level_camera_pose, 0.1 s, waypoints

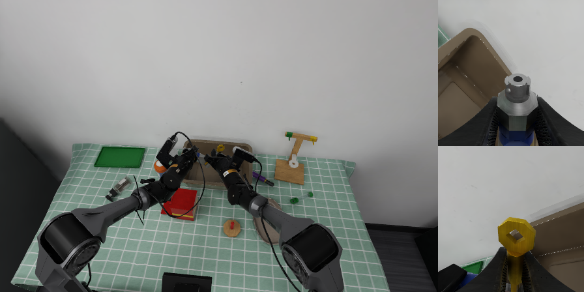R -2 663 532, -33 27 90, 76 64 9, 12. L -94 668 532, 22 42 88, 56 -79 24, 28. Camera 872, 1 76 65, 100 -1 0
R499666383467527590576564509012 L477667383522542588556421524028

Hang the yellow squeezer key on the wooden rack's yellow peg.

R503660385470521593576565510000 L473670383518544588559424526000
